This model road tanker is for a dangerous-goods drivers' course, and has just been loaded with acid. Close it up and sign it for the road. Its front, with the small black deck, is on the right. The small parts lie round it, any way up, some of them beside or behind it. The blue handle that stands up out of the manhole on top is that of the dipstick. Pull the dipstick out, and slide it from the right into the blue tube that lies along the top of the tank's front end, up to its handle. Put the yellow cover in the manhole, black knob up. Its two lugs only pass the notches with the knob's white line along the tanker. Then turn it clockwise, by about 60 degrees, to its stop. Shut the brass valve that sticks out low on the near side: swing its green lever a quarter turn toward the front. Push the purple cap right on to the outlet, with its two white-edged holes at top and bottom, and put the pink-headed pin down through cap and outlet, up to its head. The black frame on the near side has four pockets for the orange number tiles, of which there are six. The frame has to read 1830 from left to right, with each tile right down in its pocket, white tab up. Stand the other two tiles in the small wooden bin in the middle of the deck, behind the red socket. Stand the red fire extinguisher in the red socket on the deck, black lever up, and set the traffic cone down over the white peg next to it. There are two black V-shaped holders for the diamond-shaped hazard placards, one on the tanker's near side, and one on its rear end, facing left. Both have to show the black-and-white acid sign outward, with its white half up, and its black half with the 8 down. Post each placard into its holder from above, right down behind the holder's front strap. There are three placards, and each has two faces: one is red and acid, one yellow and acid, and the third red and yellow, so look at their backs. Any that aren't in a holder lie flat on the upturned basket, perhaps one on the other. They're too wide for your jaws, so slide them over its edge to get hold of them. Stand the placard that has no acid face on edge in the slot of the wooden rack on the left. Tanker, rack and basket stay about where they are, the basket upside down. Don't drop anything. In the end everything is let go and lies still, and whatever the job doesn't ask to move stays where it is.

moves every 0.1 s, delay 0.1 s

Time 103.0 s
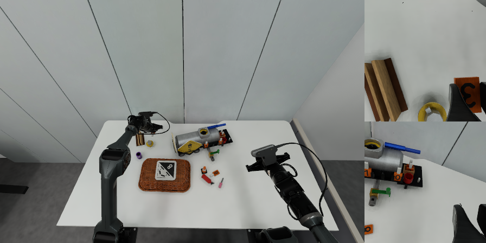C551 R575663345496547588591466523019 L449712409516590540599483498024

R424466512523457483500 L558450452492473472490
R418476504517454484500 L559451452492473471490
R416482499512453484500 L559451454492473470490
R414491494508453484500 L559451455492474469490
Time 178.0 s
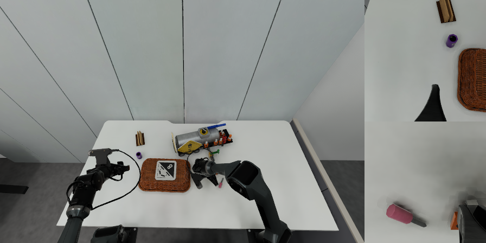C551 R535735347536592518456500590009 L417678335494579561599499510060

R503447511505517519492
R502452516508523528492
R501457518510526533492
R498462520512528535492
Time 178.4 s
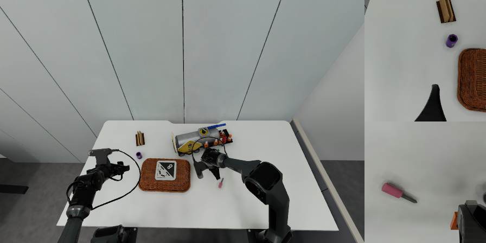C551 R536720352518596519476485596009 L417678335494579561599499510060

R497465521512529536492
R497466522512529536492
R497467523513530536492
R496467524514530536492
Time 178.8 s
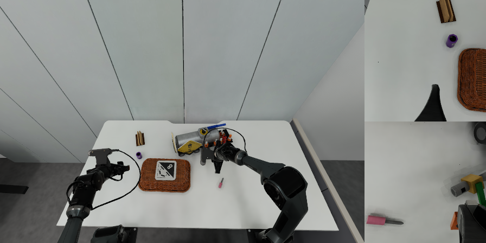C551 R536711359488594532517470594009 L417678335494579561599499510060

R496467526515530537492
R496467527515530537492
R497466529516531537492
R498466530517531536492
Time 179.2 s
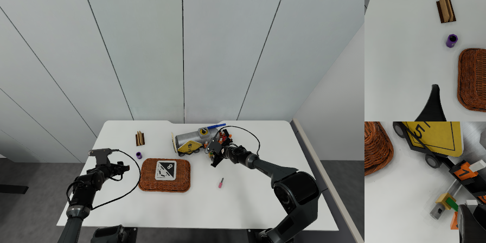C551 R535703368469578554559471575009 L417678335494579561599499510060

R499467531517531535492
R499471529516528532492
R498478526515525529492
R496489519511519522492
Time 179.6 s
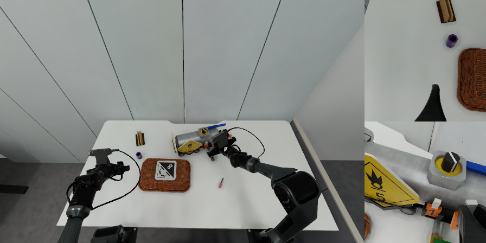C551 R537695379469553579589486544009 L417678335494579561599499510060

R495496513508514516492
R495503508504509510492
R494506504502506506492
R493509501500503503492
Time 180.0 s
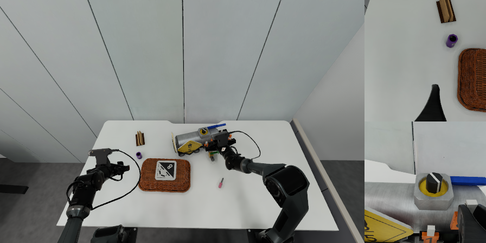C551 R537695384476541588596498527009 L417678335494579561599499510060

R493509499499501502492
R493508498498499501492
R492508498498499500492
R492507498498498500492
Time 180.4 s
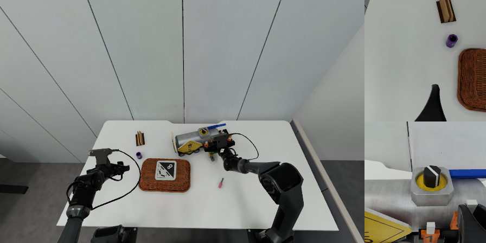C551 R538699384479541589597499524009 L417678335494579561599499510060

R492506498
R492502498
R492501498
R492501497
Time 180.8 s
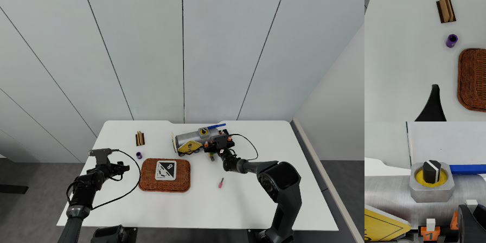C551 R538701384479542588597499523009 L417678335494579561599499510060

R492501497
R492501497498498500492
R492501497498498500492
R493500497
R494501498
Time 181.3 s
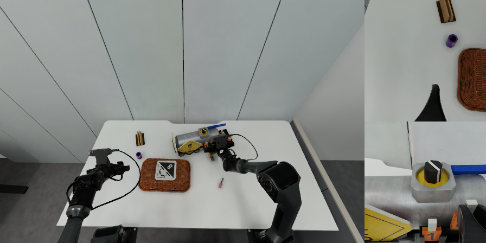C551 R537701384479542588597499523009 L417678335494579561599499510060

R496500498
R499497501
R500496502
R501495502
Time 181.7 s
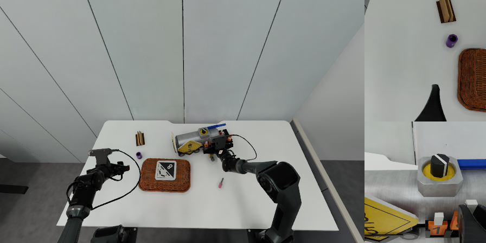C551 R535702383477544587597500525009 L417678335494579561599499510060

R501496502
R501497501
R501497501
R501498501
R501498501
R501498501
R501498501
R501497501
R501496500501499499492
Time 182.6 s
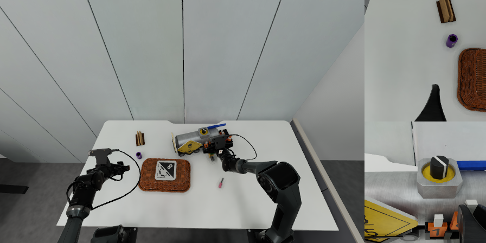C551 R535701383477544587597500525009 L417678335494579561599499510060

R501499500
R500502499
R501506499499499499492
R501508499
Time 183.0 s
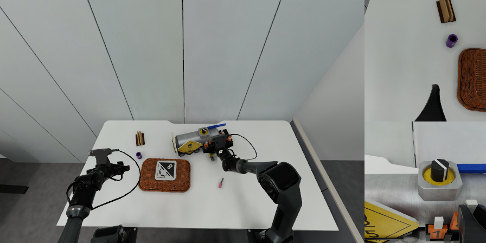C551 R535700383477543587597500525009 L417678335494579561599499510060

R502510499498500498492
R502512499
R502512499497500498492
R502512499
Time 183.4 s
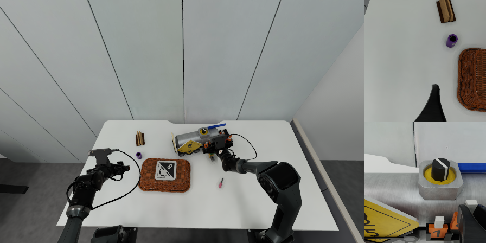C551 R535701383477543587597499526009 L417678335494579561599499510060

R501511501499500499492
R501511503500500500492
R501510503
R501507503
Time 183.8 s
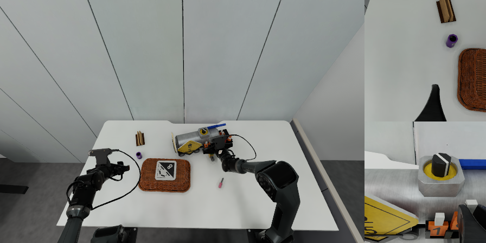C551 R535703384477544587597499526009 L417678335494579561599499510060

R501506502
R501506501
R501506501
R501506501
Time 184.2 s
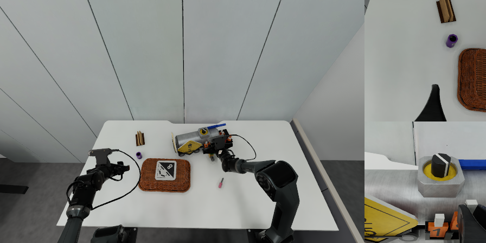C551 R535703384477543587597499526009 L417678335494579561599499510060

R501505501
R501505501
R501505501
R501505501
R501505501
R501505501
R501505501
R501502501
R501499501
R500494501
R500489500
R500487500500500500492
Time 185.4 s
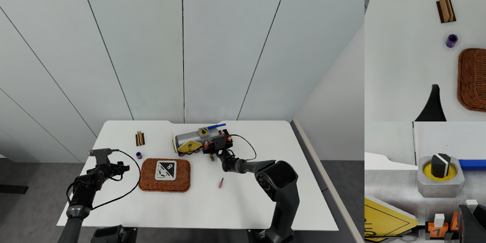C551 R535703384477544587596499526009 L417678335494579561599499510060

R501485500
R500489500
R501495499
R501498498
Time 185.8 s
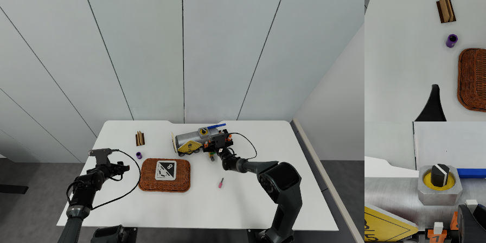C551 R535699385477542588596499526009 L417678335494579561599499510060

R501499498
R501499498
R501498498
R501499498
hold
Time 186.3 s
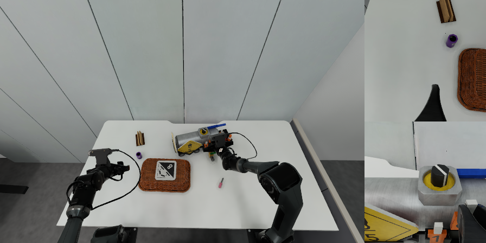C551 R535699384477543587596499526009 L417678335494579561599499510060

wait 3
R501502499
R502504499
R503505498
R504507497500501500492
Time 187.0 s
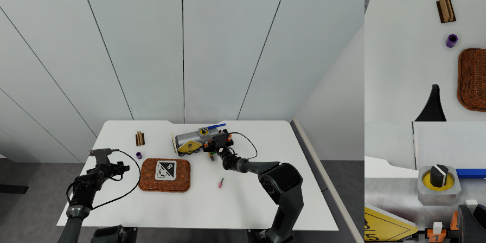C551 R536699384477543587597499526009 L417678335494579561599499510060

R503505498
R501503499
R500502500
R500503500
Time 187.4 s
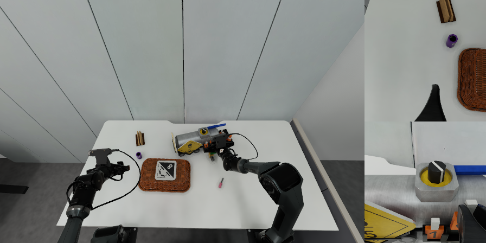C551 R536699384477543587597499525009 L417678335494579561599499510060

R500503500
R500503500
R500503500
R500503500
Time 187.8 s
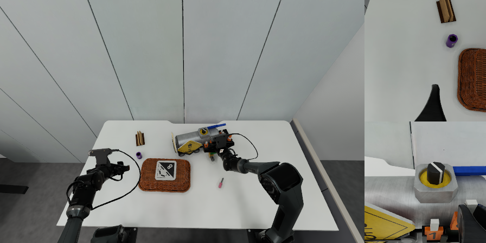C551 R536699384478543588597500525009 L417678335494579561599499510060

R500502500
hold
hold
hold
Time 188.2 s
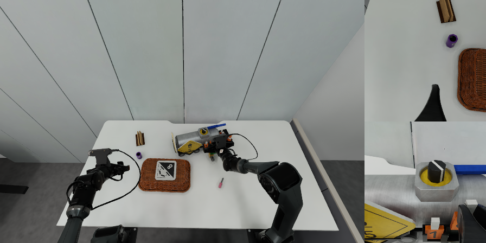C551 R536700384477543587597499525009 L417678335494579561599499510060

R500501499
R500502499
R499504499
R499505499499499500492
R499506499
R499506499498499500492
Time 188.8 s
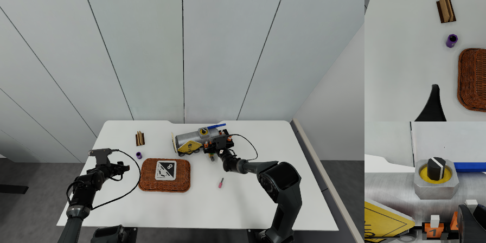C551 R536701383477543587597499525009 L417678335494579561599499510060

R500507499
R500507499
R500506499498500499492
R500505499
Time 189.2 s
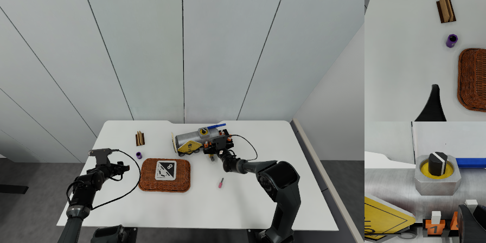C551 R536703383477544587597500526009 L417678335494579561599499510060

R500506501499500500492
R499506504500501501492
R499506503
R500506502
R501504502
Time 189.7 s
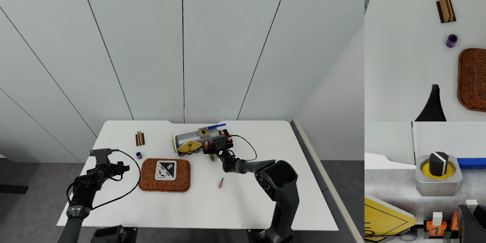C551 R536704384477543587597500526009 L417678335494579561599499510060

R501503501
R501502501
R501502501
R500502501
hold
